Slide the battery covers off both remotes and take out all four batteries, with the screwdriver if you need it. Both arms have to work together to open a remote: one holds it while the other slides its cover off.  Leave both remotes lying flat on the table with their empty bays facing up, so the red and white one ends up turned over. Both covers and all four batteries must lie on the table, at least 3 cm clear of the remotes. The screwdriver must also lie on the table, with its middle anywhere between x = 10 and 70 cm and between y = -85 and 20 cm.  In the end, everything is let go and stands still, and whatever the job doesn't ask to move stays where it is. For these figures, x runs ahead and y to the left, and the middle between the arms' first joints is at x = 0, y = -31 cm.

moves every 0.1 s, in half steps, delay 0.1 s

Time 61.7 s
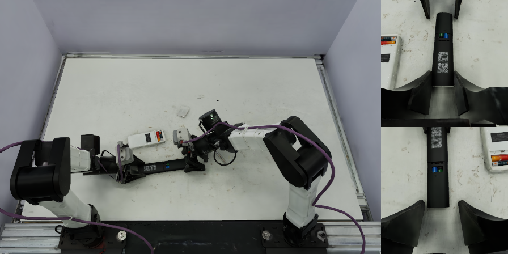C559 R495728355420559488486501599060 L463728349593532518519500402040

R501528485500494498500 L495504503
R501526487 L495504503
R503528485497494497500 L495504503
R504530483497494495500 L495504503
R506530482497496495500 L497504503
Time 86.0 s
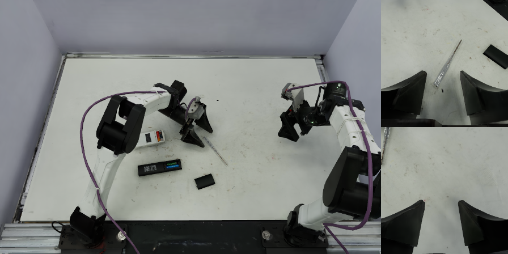C559 R580702376447573543564502577060 L519722375586525455455494411066

L521440495495504470500
L522440497495504470500
L531448493497502470500
L541458490497500470500
L546472485497498470500
L552464486503500468500
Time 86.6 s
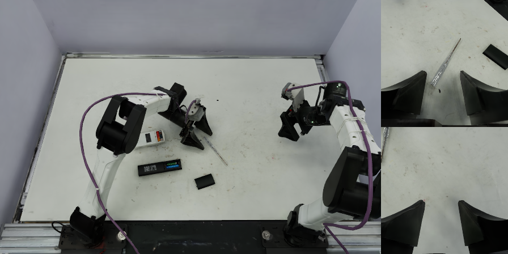C559 R580702377447573543564502577060 L519727372587523456457489410066

L548454501509504467500
L538466505508506471500
L528476506506508474500
L518490500503508477500
L513502493499508480500
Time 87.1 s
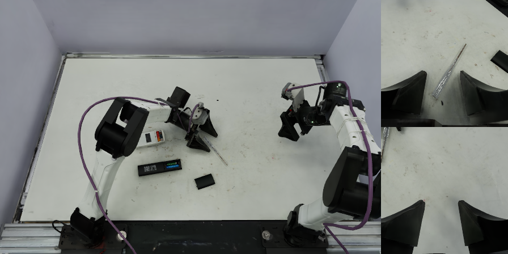C559 R580702377447573543564502577060 L524726373589521459459496409066

L510512489498510482500
L509508487498510482500
L507510486496510484500
L505510486495508487500
L503510487493508489500
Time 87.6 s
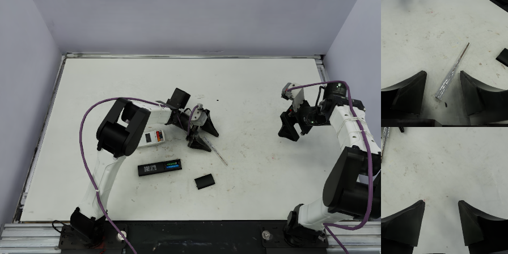C559 R580702376447573543564502577060 L525728374589517458458499409066

L503510487494506491500
L503508485494506491500
L503508485494506491500
L503508485494508491500
L501510485494508493500
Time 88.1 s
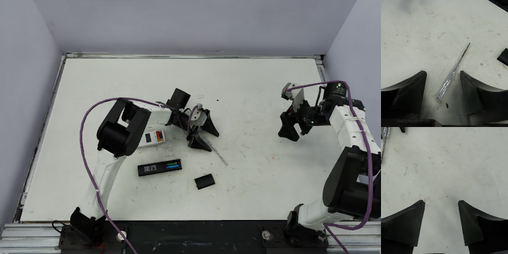C559 R580702376447573543564502577060 L525728374589517458458500409066

L501508485494508493500
L501508485494506493500
L501508485494506493500
L501508485494506493500
L500508484494506493500
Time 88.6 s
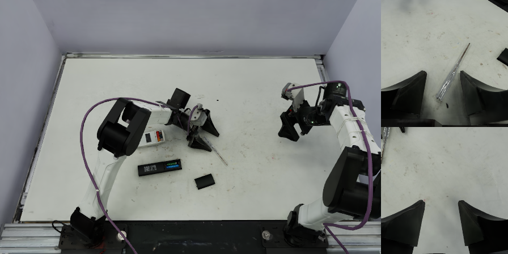C559 R580702376447573543564502577060 L525728374589517458457500409066

L501510485494506493500
L500508484494506493500
L500508484494506493500
L500510484494506493500
L500510484494506493500
L500508484494506493500
L501508485494506493500
L501508485494506493500
L501508485494506493500
L500510484494506493500
L500508484494506493500
L501508485494506493500
L501508485494506493500
L501514485494506493460
L501516485494506493460
L499516488495506495460
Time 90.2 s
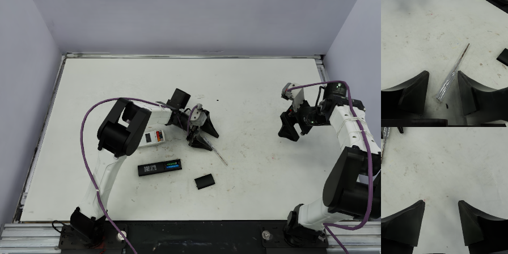C559 R580702376447573543564502577060 L525728374589515457457500410042

L500516490495504497472
L500516490497502497477
L501516494500502498489
L501516496500502498489
L501516496498502500489
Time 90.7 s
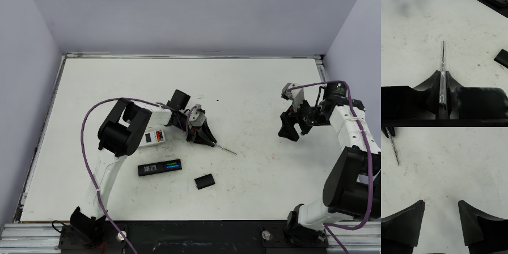C559 R580702376447573543564502577060 L525728373589513456456499410012

L501516496
L501516496
L501516496
L501516496
L501516496
L501516496
L500486492495494505490
L497454488491486513490
L493408479481472523490
L493360479476462528490
L490346494476454528490
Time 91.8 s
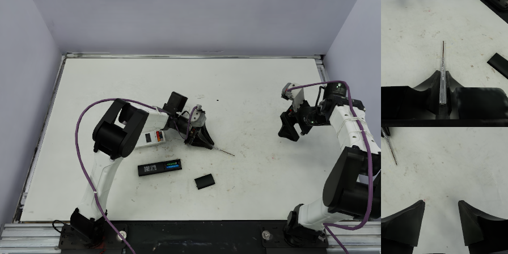C559 R580702376447573543564502577060 L523727370591520463465486407012

L486342511479452525490
L470376522477448526490
L455420517467446533490
L442452514460442538490
L432458516458440541490
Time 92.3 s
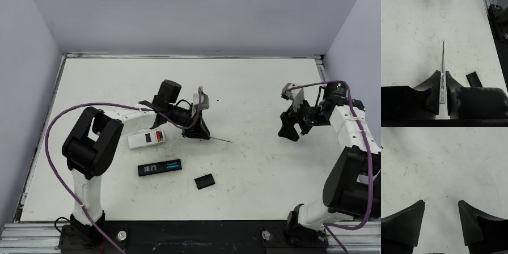C559 R580702376447573543564502577060 L518708371592538488500469405012

L430452519462440540490
L430442519466440537490
L435434522468440537490
L439424529471440534490
L439420529473440533490
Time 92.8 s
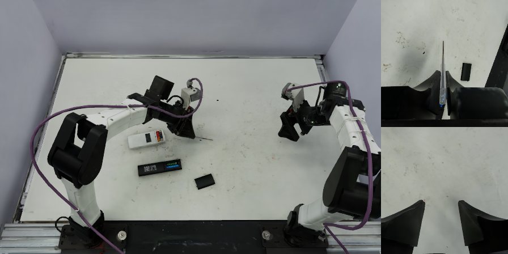C559 R580702376447573543564502577060 L504708373573568508550454427012

L437422527473440535490
L435426522471438536490
L435428520471438536490
L434436518470438536490
L432450516466436537490
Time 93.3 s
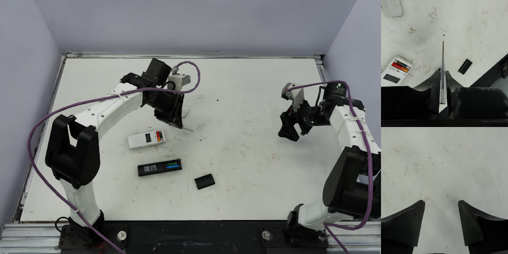C559 R580702376447573543564502577060 L493700378550585517581462455012

L431462512462436540490
L428468509460436540490
L429466505460436540490
L431464502462434540490
L439476496469442532490
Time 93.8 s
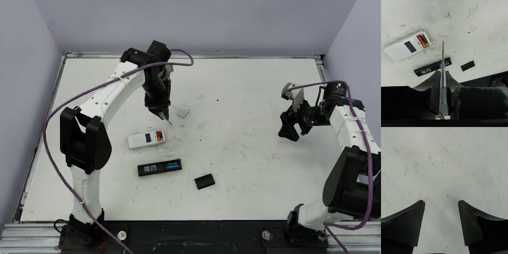C559 R580702376447573543564502577060 L480694383516598510599484499012

L446490490475450524490
L463512484481468515490
L480526493487480507490
L496530501496490499490
L503536503497494497490
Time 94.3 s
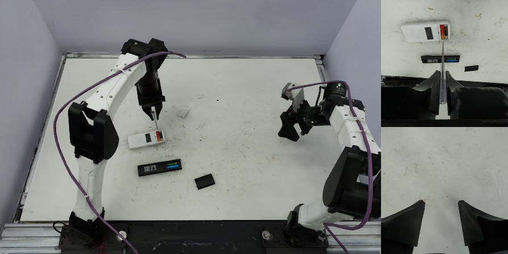C559 R580702376447573543564502577060 L472697381500600499598500519012

L509524510501494494490
L512506518506496490490
L512498518508496490490
L512496516506496490490
L511496512506496490490
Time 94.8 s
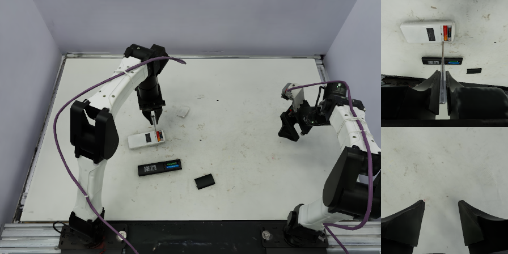C559 R580702376447573543564502577060 L471701380498600497598503520012

L511492512506498490490
L511492512506498490490
L511490512504498491490
L511490512506498490490
L511490512504498491490
L511490510504498491490
L511490510504498491490
L511490510504498491490
L511490512504498491490
L511490512506498490490
L511490510504498491490
L511490510504498491490
L511490510504498491490
L511490510504498491490
L511490510504498491490
L511490510504498491490
L509490510504498493490
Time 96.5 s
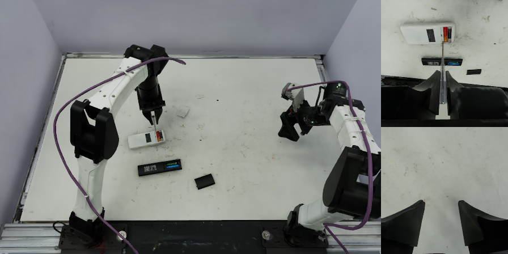C559 R580702376447573543564502577060 L471702381498600497598503520012

L508492508504498493490
L508492506505500495490
L508492506503500495490
L505492503
L505492503
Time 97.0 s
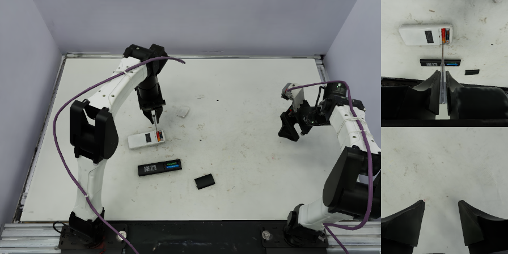C559 R580702376447573543564502577060 L472702382500600498598501521012

L512496505502500493490
L518500508502500489490
L519508510502500489490
L514514509498500492490
L510520508
L508526506496500499490
L508526506496500499490
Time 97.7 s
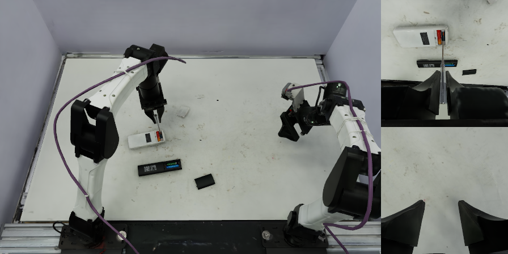C559 R580702376447573543564502577060 L474703383503600498598498521012

L507526504496500499490
L507526504496500499490
L505524505496500499490
L505526503494500499490
L504526501
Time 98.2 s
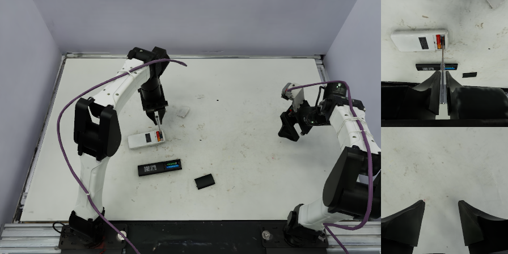C559 R580702376447573543564502577060 L474707384502600496598499521012

L504522501
L506520501
L504520501
L504520501
L504520501
L504520501
L506520501
L506520501
L504520501
L501480498505500497490
L499440494513500495490
L499440494513500495490
L499440494513500495490
L494448493512500497490
L488460495509500502490
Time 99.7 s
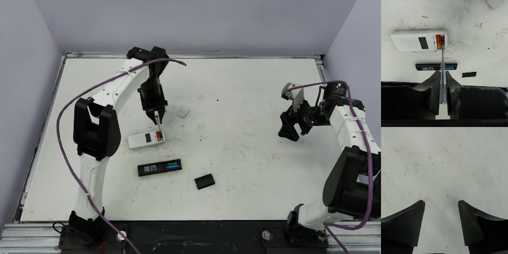C559 R580702376447573543564502577060 L474706384503600496598498522012

L491474496505500505490
L491486496
L493496498501500504490
L494508499499500504490
L496518499497500505490
L496528501495500505490
L496522501495500505490
L494516499497500505490
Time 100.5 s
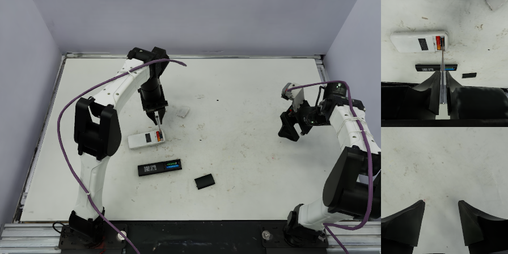C559 R580702376447573543564502577060 L474707384503600496598498522012

L494516499497500505490
L496516499497500505490
L496516499497500505490
L494516499497500505490
L494516499497500505490
L494516499497500505490
L495478495504500501490
L494442493512500497490
L492442494512500497490
L492442492512500497490
L488448493511500502490
L482458492510500506490
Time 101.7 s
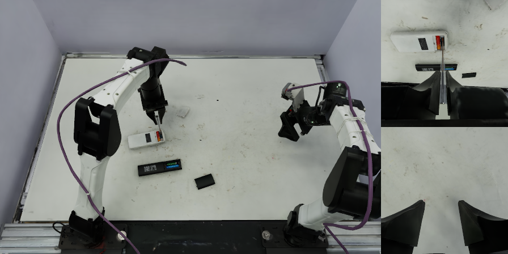C559 R580702376447573543564502577060 L474707384503600497598498522012

L482472494506500507490
L485484497504500507490
L487494497501500506490
L489506498499500506490
L491516498496500507490
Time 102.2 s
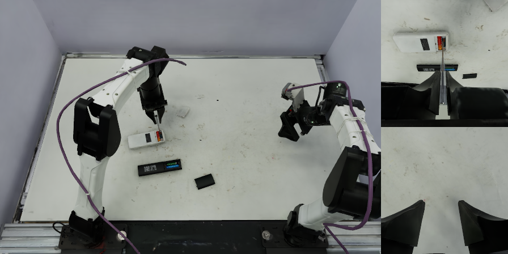C559 R580702376447573543564502577060 L473706384501600498598499522012

L491526498494500508490
L492520500496500507490
L494512499
L494512499
L494512499
L494512499
L494512499
L494512499
L494512499
L495530515499506506490
L495548530500512508490
L491570541501512512490
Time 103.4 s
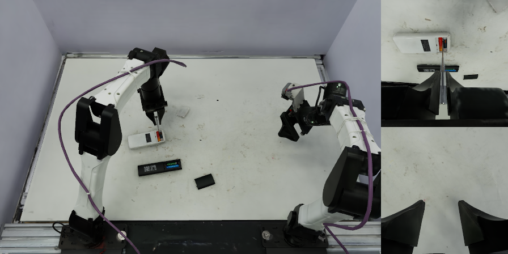C559 R580702376447573543564502577060 L473708384500600495598501522012

L489590548505510513490
L484610555510508516490
L482628562512506518490
L480638564513506520490
L479648569515506519490
L480634564514506517490
L483618559514506515490
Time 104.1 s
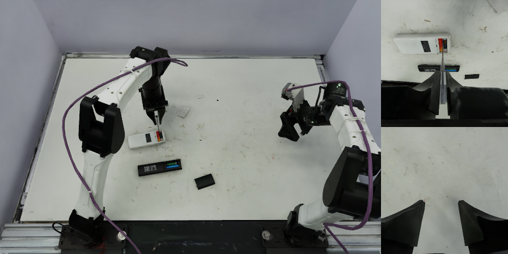C559 R580702376447573543564502577060 L473709385499600493598502520012

L484616561516506515490
L484616561514506515490
L483620559512506516490
L483622559512506516490
L483618558514506515490
L483618559514506515490
L483620558512504516490
L483620559514504515490
L483620558512504518490
L468612547513506503490
L451602536514506490490
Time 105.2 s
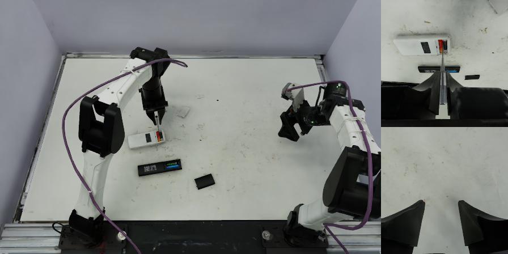C559 R580702376447573543564502577060 L473710385499600493598502519012

L441596528515506478490
L435590522514508472490
L434590516512510474490
L434588509512512474490
L438586507513514476490
